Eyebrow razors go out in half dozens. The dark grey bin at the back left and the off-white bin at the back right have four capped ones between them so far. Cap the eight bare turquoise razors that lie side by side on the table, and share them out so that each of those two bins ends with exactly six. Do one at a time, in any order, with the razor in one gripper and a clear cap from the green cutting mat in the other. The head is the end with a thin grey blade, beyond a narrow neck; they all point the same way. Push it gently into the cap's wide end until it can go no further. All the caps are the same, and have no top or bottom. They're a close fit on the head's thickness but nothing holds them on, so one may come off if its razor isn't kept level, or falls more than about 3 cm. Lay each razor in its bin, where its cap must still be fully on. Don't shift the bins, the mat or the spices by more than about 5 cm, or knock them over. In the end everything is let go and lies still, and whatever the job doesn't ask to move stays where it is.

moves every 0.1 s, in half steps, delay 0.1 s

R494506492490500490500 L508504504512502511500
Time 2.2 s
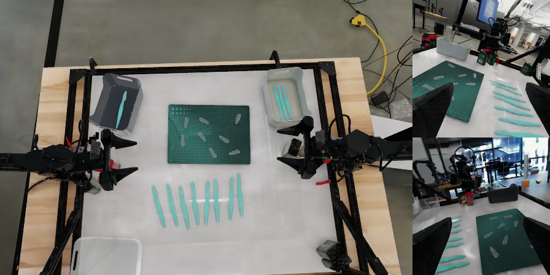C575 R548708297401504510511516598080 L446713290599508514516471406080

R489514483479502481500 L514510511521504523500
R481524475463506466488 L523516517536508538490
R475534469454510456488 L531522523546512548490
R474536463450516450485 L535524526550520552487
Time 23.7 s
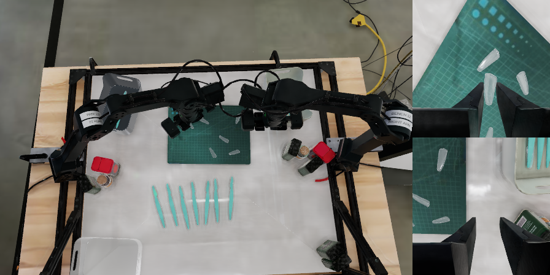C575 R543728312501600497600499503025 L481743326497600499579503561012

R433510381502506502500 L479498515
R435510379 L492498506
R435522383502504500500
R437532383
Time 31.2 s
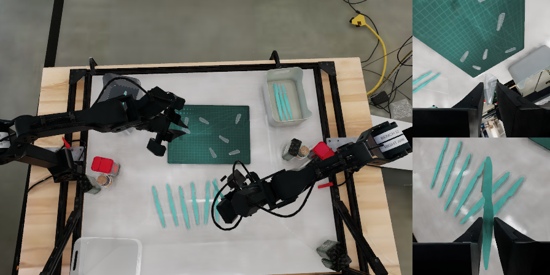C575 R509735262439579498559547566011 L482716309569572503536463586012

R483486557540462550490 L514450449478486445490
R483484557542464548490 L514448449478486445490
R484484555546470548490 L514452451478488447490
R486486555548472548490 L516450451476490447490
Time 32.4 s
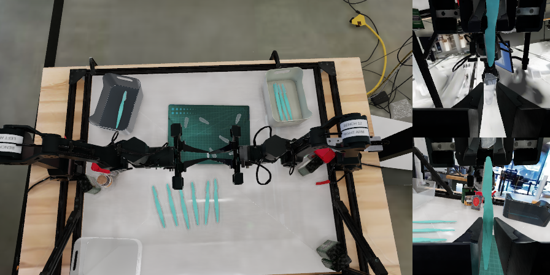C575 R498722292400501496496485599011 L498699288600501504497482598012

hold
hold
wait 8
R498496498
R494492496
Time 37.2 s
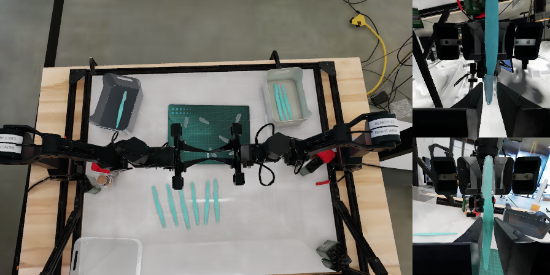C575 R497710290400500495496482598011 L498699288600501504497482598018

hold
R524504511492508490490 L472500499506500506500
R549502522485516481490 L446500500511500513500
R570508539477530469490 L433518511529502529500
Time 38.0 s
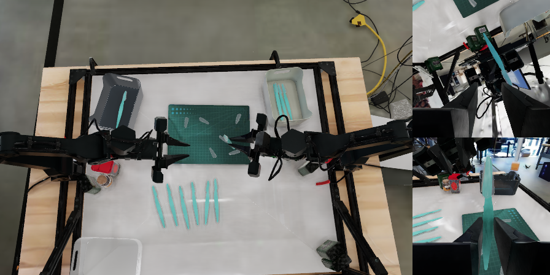C575 R515712302408531524524499597011 L484706293594533503512456589024

R575510567477556467490 L494544544544522552500
R579512572473556469490 L494548546542528552500
R581510572471558469490 L496546544538532552500
R585512574469558471490 L496546542536536554500
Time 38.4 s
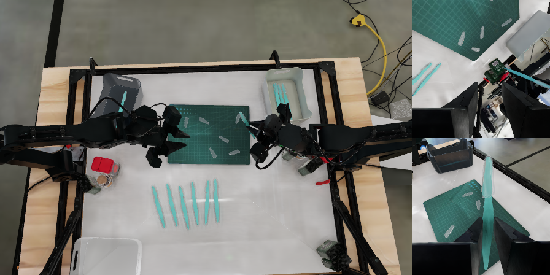C575 R530713316433556548560504580011 L483715302577564503545443568024

R585512572469558473490 L494542544534538552500
R591516576467558473490 L494546544530542553500
R595520580463558474490 L494548546524544553500
R600524585455554480490 L494550548520546551500
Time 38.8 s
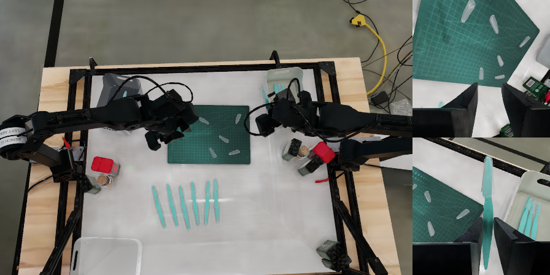C575 R548716332468578554588504547011 L482725311548588501580455539024

R600526583451552482490 L492554548518548551500
R583548568447544484490 L494562550514550551500
R566568553445536484490 L496570554508550550500
R535600526442520489490 L494564544504538540500
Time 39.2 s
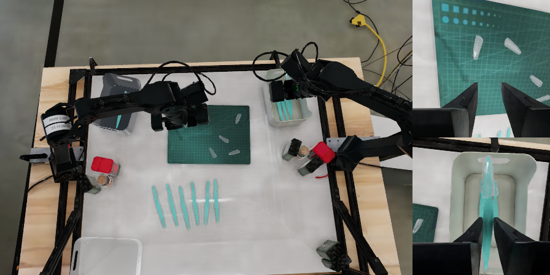C575 R566723347495595530599502513011 L480737321514599499599486505024

R512624503442510493490 L496552534503526528500
R498610494464502496490 L499526516501512512500
R500584498486500499490 L500508506
R502548500
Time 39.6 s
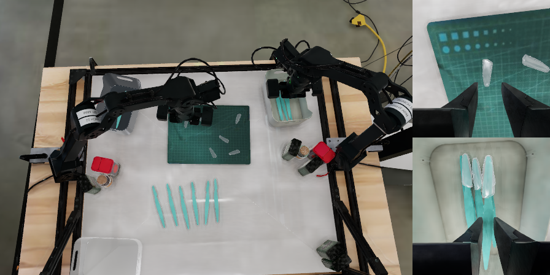C575 R569744349500600500600500506011 L479746327497600499599503488024

R500528498
R500512498
R500508498
R500504500
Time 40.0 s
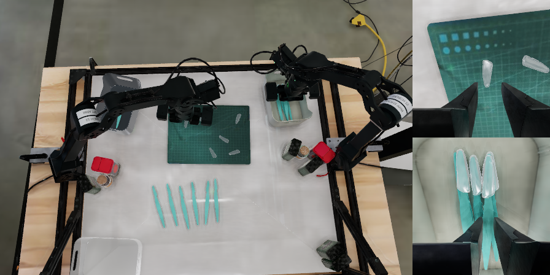C575 R569750349500600500600500506011 L479746327497600499599502488024

hold
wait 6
R500502498500500500514 L498510506
R500500500500500500510 L498522510
R500498500500500500509 L500532508
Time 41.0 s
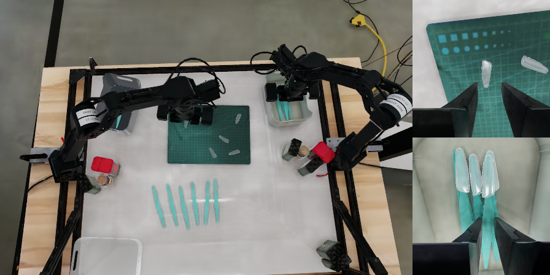C575 R569750349500600499600500506016 L479746327498600500599502488024

R500496502 L500536504
R498468502 L500528502
R500444500 L498520500
R498404498 L498508500500498500493
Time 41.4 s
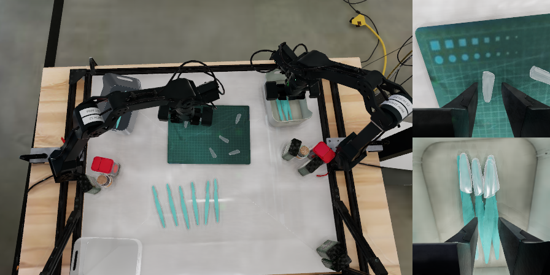C575 R569746349500600500600500506021 L479752328498600500599502489024

R498378496 L498506498498498500493
R468402461 L498504500498500500478
R443444421 L498506500500500502481
R424482399500502500500 L498504500500500502489
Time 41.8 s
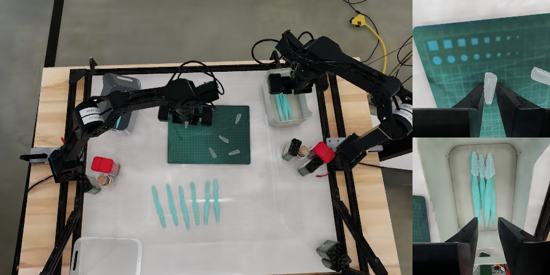C575 R565727344500600499600500506021 L479753328499600499599501489012

R423498394 L498504500500500502489
R421508394500504500500 L498498500500500500489
R421510394 L498494500
R421510394 L500480498
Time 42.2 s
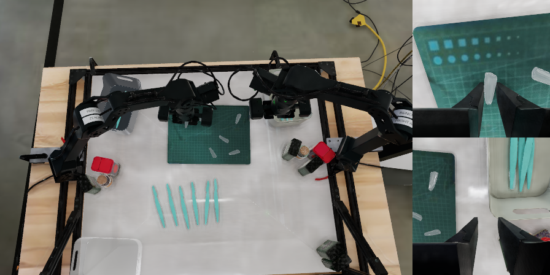C575 R549727322500600500600500505021 L479752328498600499599502489012

R421508392 L500466498
R421508392500502500500 L502460500
R421510394 L500464500
R421510394 L502480502
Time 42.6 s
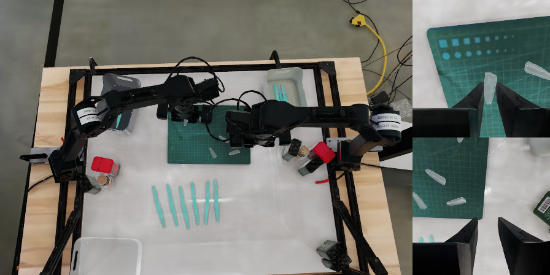C575 R535728303501600500600499504021 L479747328498600499599502489012

R421510392500502500500 L502494500
R423522394
R422534396
R428554403500502500500
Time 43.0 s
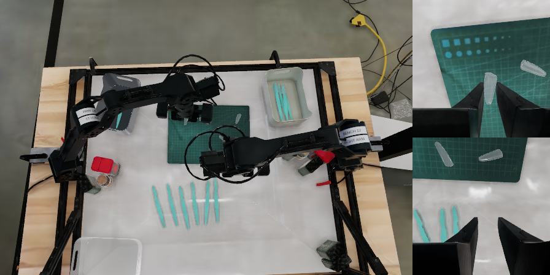C575 R517733279501600500600499503021 L479745328498600499599502489012

R432568409
R451562432
R466546454
R483522479
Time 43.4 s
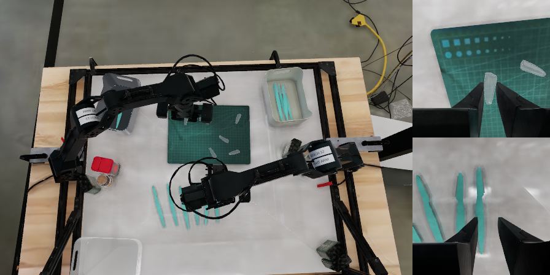C575 R506745263502600500600498502021 L479745328498600500599502489012

R494506494
hold
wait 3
R500510498
R500520500
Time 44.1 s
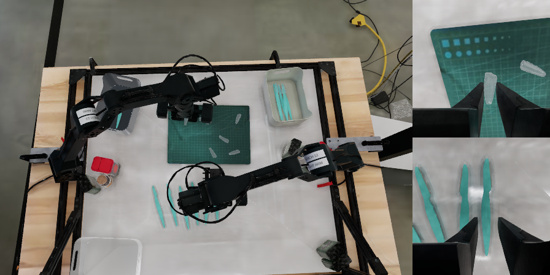C575 R505747261502600500600498502021 L479745328498600500599502489012

R500530502
R500532500
R500526500
R500518502
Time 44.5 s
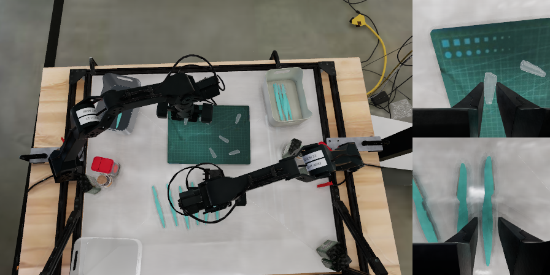C575 R505752261501600500600499502021 L479745328498600500599502489012

R500508500
R502508500
R500506500500502500480
R502508500500502498480
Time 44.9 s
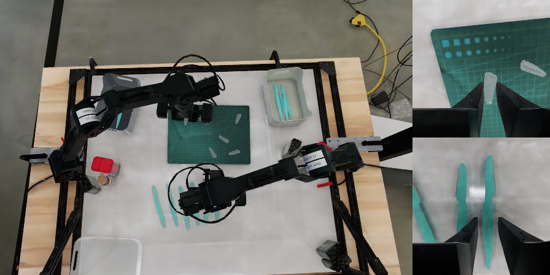C575 R504753261501600500600499502016 L479745328498600500599502489012

R502504502500500498490
R502502506502502498490
R502502502502502500490
R504504504
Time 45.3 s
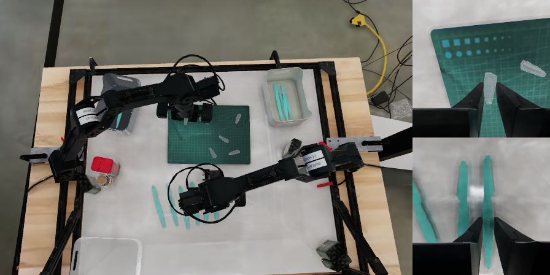C575 R504753261501600499600499502011 L479745328498600500599502489012

hold
R502504502
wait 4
R502482500500496500490 L498482500498494496490
R504466500500494504490 L496462496498490490490
